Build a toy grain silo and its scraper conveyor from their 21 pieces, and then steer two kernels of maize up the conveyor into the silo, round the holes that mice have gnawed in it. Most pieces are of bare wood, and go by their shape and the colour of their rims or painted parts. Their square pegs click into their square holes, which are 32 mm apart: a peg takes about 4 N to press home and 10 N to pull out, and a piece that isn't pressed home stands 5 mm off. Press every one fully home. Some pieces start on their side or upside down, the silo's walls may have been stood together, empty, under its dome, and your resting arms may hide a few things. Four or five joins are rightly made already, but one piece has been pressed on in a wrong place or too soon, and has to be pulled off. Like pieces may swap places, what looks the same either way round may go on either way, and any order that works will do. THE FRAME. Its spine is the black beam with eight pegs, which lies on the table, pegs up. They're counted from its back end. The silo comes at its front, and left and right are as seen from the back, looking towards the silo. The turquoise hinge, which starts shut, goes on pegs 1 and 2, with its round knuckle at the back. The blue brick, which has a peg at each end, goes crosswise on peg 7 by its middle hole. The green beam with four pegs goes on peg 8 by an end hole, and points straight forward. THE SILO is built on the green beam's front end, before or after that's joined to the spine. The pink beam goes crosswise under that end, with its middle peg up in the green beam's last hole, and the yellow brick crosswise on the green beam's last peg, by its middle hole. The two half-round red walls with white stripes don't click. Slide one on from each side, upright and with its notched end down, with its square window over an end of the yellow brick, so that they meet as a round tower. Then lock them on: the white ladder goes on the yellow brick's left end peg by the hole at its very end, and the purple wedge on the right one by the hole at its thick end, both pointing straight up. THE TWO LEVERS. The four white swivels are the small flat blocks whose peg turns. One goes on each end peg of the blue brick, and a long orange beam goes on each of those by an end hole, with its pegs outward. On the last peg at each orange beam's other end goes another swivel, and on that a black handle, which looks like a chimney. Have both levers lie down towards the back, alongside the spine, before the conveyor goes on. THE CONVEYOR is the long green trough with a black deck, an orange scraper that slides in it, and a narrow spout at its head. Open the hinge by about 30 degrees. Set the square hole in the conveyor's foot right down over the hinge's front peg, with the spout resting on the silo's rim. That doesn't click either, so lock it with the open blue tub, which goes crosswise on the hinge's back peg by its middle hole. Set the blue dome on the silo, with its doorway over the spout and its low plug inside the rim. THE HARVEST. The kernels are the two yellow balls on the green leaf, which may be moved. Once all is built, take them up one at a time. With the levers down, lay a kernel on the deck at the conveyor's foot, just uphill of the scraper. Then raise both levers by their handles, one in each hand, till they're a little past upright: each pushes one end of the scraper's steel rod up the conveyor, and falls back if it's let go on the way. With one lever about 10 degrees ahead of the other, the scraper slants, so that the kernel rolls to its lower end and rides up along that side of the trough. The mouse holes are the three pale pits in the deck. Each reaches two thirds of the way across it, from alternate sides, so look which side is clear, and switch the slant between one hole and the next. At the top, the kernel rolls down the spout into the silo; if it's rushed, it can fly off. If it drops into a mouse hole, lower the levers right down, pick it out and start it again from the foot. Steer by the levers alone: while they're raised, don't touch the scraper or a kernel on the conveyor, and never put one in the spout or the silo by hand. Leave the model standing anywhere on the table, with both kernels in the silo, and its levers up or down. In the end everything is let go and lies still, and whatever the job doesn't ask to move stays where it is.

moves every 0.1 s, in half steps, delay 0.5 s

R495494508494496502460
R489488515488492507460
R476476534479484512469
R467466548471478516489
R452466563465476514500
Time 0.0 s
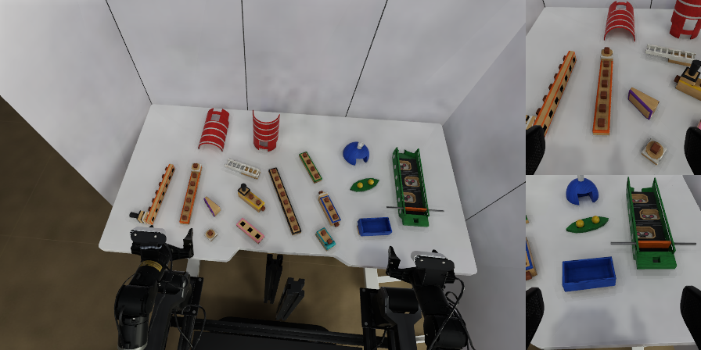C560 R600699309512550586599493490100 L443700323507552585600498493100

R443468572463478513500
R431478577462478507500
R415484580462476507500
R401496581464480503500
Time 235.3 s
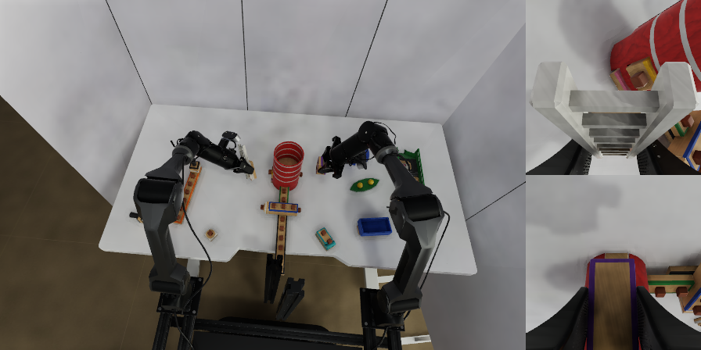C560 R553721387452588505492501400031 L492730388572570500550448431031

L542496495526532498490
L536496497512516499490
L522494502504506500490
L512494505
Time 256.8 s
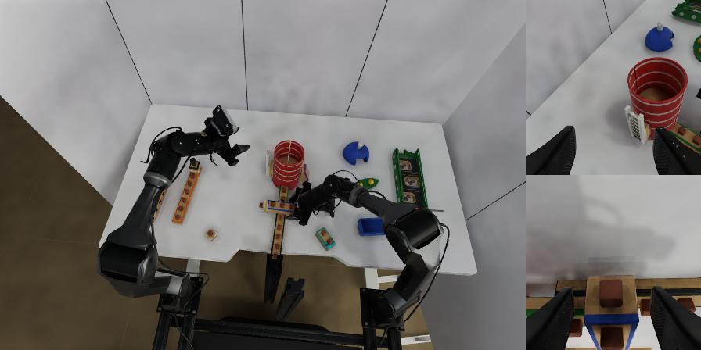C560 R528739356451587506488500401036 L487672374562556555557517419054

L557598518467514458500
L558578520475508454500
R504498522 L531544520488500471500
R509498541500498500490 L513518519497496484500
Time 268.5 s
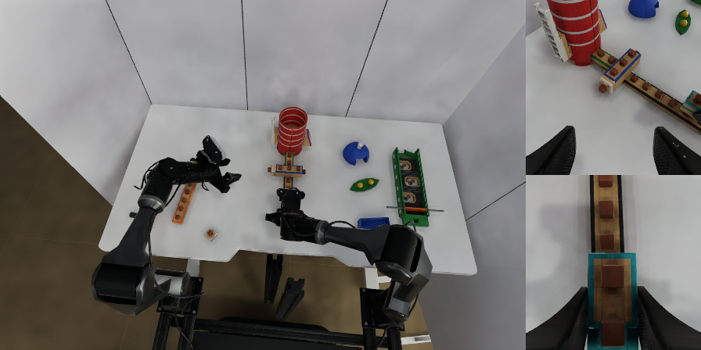C560 R525735348506586550600498492031 L483695367564563543557498418054

R500508500
R500508498
R500508498
R500508498
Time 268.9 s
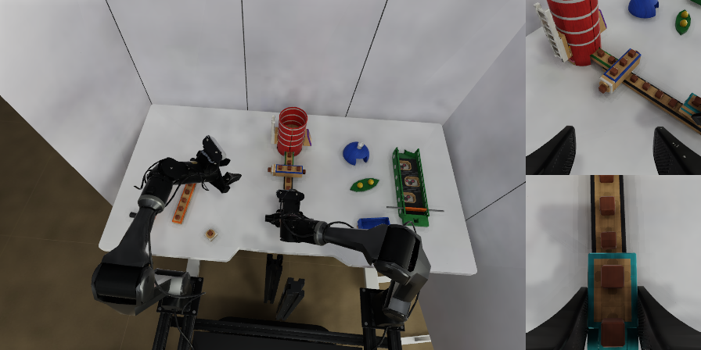C560 R524736348505586551600499492031 L483695367564563543557498418054

R500506498
R502506498
R502506500
R502504500
R502504500
R502504500
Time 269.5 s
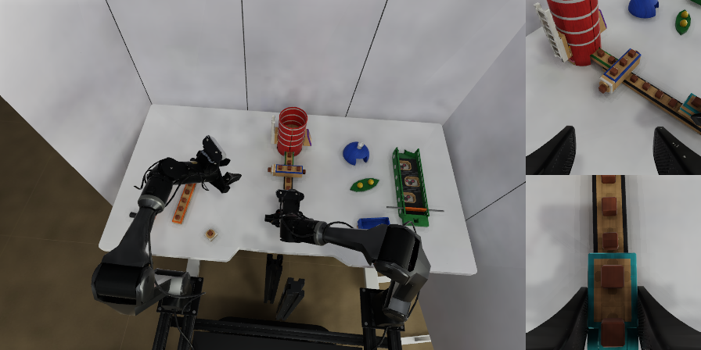C560 R524736348505586551600499492031 L483695367564563543557498418054

R502504500
R502504500
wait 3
R500494498
R500494498
R500502500500500502490
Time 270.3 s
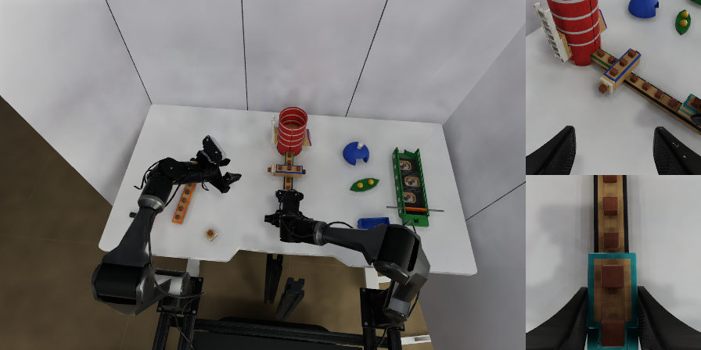C560 R524737348505586551600498494031 L483695367564563543557498418054

R498510500
R500516500
R500522498500498502490
R498528498
R498532498
R498530498496496502490
R500528498496496504490
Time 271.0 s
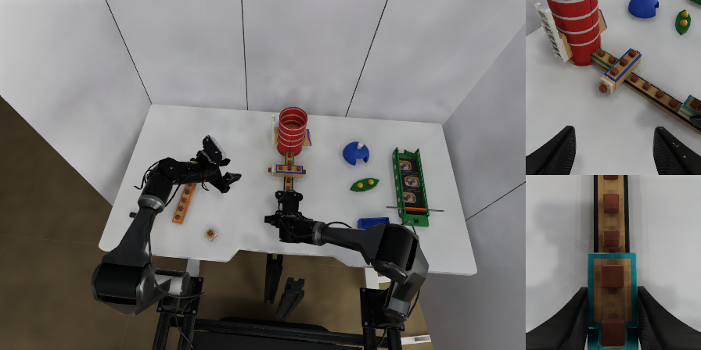C560 R524737348506586551600497494031 L483695367564563543557498418054

R500524498494496500490
R500524498490498497490
R500524498493498492490
R500522498497498488490
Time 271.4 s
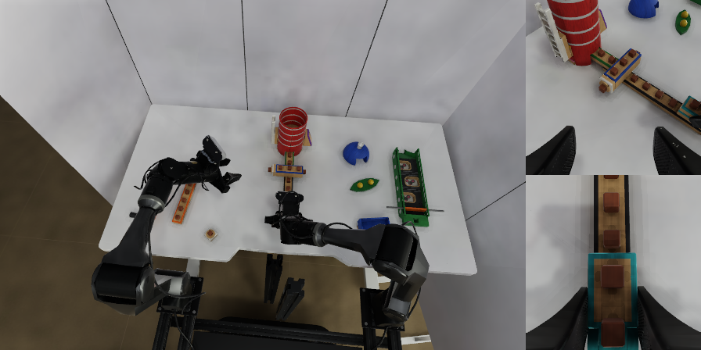C560 R524739348504586552600500493031 L483695367564563543557498418054

R500522498502498494490
R500522498506498498490
R502524498500498500490
R502524500496498500490
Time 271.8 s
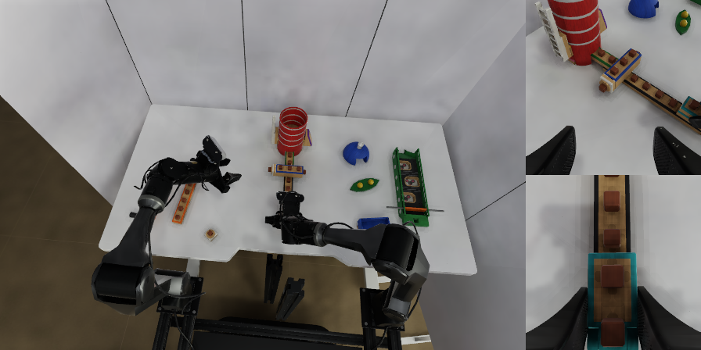C560 R524739348503586551600500494031 L483695367564563543557498418054

R500514498494498498490
R500506498494496498490
R502498498494498498490
R502490498494498498490
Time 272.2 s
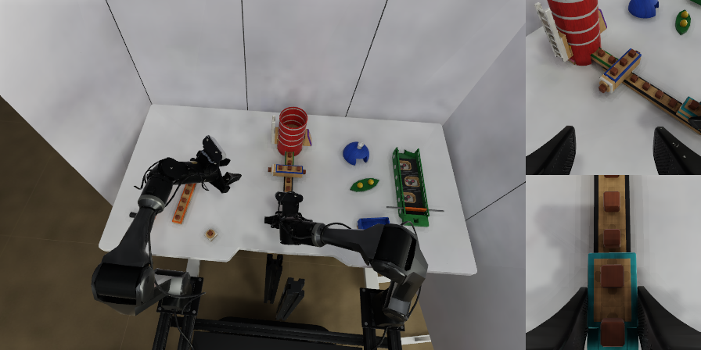C560 R524739348505585553600499493031 L483695367564563543557498418054

R502490498
R500492498
R500492498
R500492498
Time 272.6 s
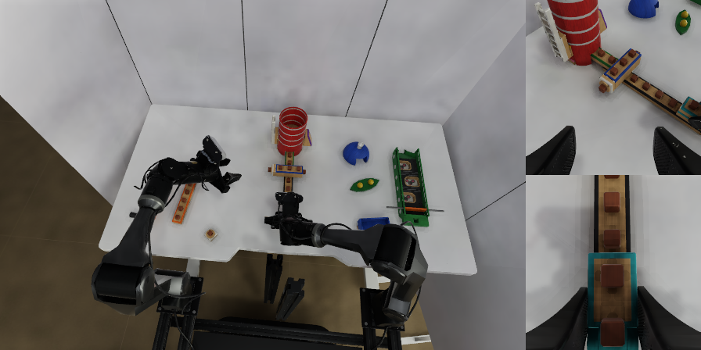C560 R524739348504585552600499494031 L483695367564563543557498418054

R500492498
R500492498
R500492500
R500494500
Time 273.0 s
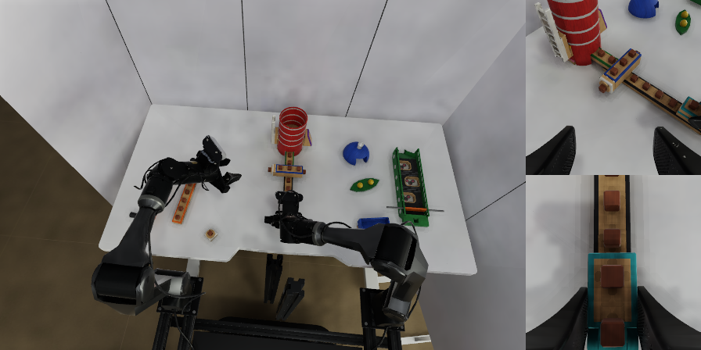C560 R524739348504586550600499494031 L483695367564563543557498418054

R500496500
R500496502
hold
hold
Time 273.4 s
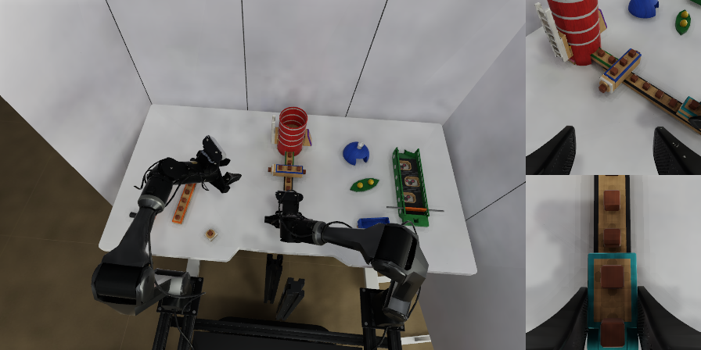C560 R524738348504587550600499494031 L483695367564563543557498418054

R500498500
R500500500
R500500500500500500525 L484520495490494505500
R500500500500500500525 L469538492481490509500
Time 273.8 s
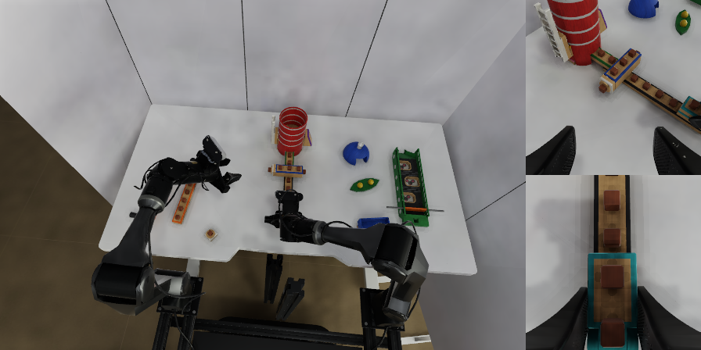C560 R524738348505587549600498494031 L483695367564563543557498418054

R500500500500500500521 L437574482461476519500
L412604470444468528500
R497482492 L389620456432456535500
R497466482 L374624447431450539500
R496452474 L363616439433444541500
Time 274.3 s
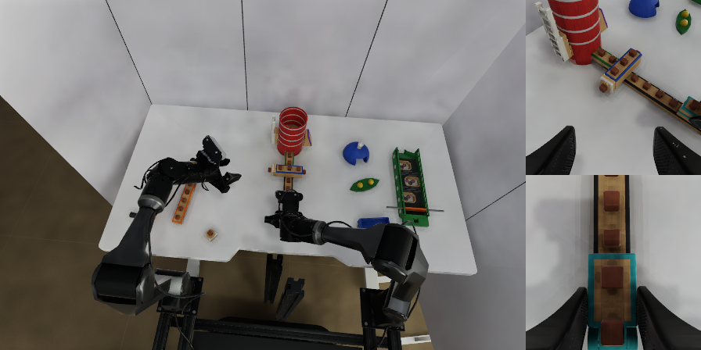C560 R524738347505587549600498493053 L480697368561567543560497420054

R496446472 L359608434435442543500
R497462480 L361598430443442544500
R497478490 L364592425447444546500
R498492498 L397578437460458537500
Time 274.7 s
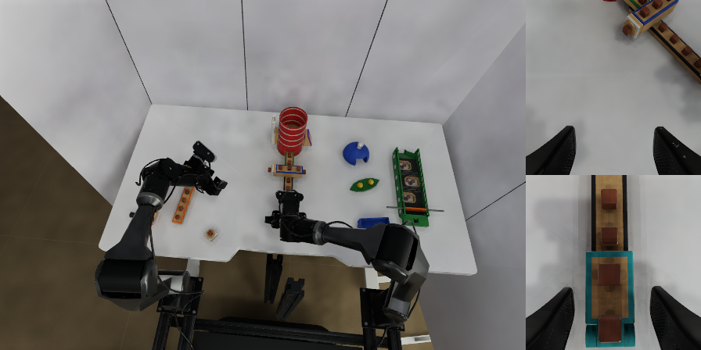C560 R524736346505587549600498494054 L466712364542585532576486436054

R496496500 L428568451474470526500
R496496502 L462542469485484515500
R496496502 L481524483492494507500
R496498500 L491510493
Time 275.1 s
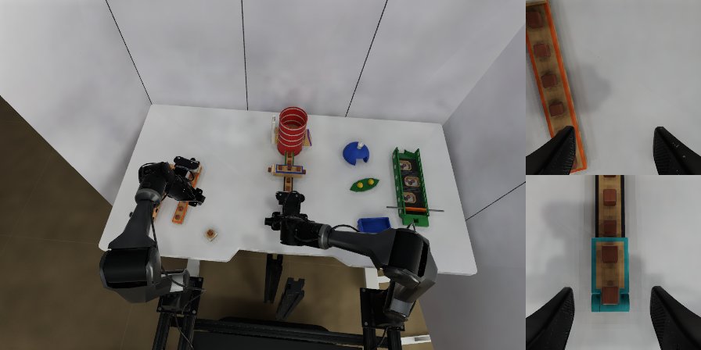C560 R524730343505587549600498494054 L444727355513598512594492468054

L494506494
L496506494
L496506494
L496506494
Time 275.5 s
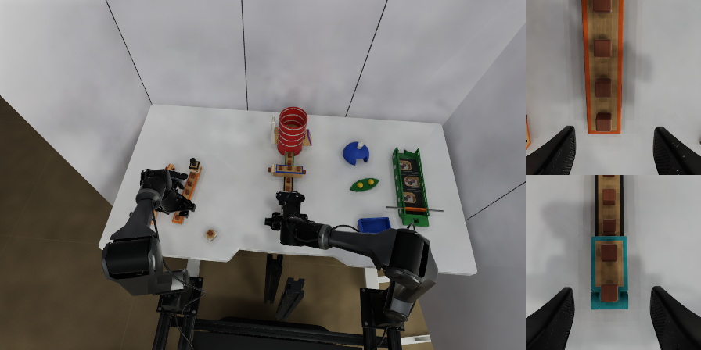C560 R524730343505587549600498494054 L436734349502600501598498481054

L496504496
hold
hold
hold
hold
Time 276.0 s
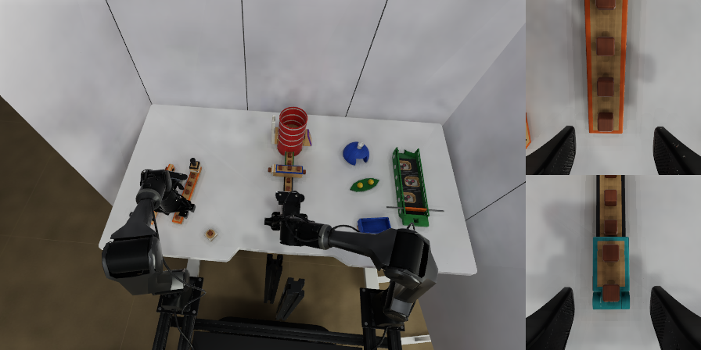C560 R524730343505587549600498494054 L435735348502600500598498482054

R516486499502500496500 L498516500
R534474496503500490500 L496534502
R585478508510502473500 L494544502500502500500
R630490521517502457500 L492544505
R663506533522498444500 L494536504500502502500
R677512540526496438500 L496528504
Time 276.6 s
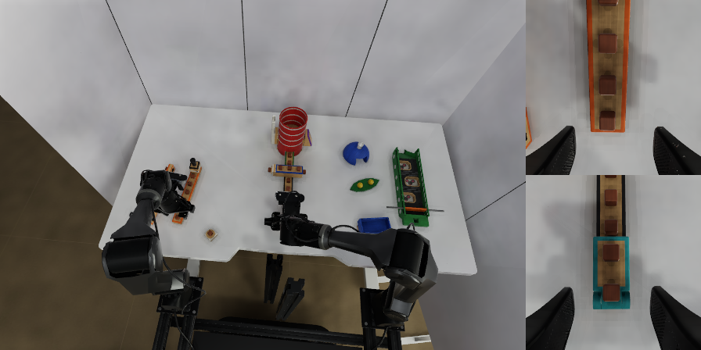C560 R524729343505587549600498494054 L435736348501600500598499482054

R641518538526476448500 L498516502
R603522533525458458500 L498508502
R493516517512442495500
R400508501496432526500
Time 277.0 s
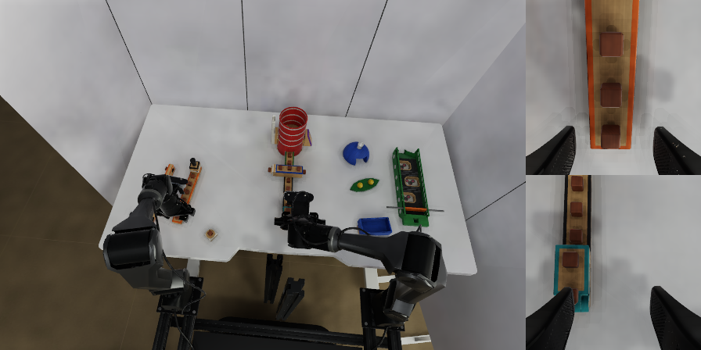C560 R539726344518581555598482494054 L434743348501600499598499481054

R343482489485416545500 L502500500500502500460
R328462480483404549500 L502500500500502500460
R327450468495392542500 L500500500500500500460
R330450456505386536500 L500500500500500500470
